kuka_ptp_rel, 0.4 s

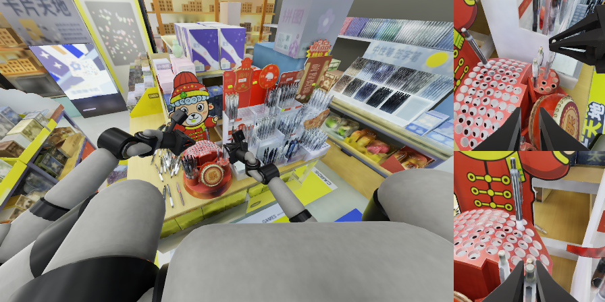R joints 10 15 -26 -117 1 20 -14, 559 47 217, 75 63 -20, 64 -76 0, 9. L joints 16 63 26 -144 52 46 -29, 490 185 303, 57 -60 -56, -73 -68 0, 14. Torso joints 709. Base. Camera 64 63 676, 71 -3 -71, -2 -100 2

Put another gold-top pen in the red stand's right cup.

R: PTP_REL {A1 0.31, A2 -0.31, A3 0.07, A4 2.09, A5 -0.44, A6 -2.00, A7 -0.40}
R: GRIP(0.0)
L: GRIP(14.6)
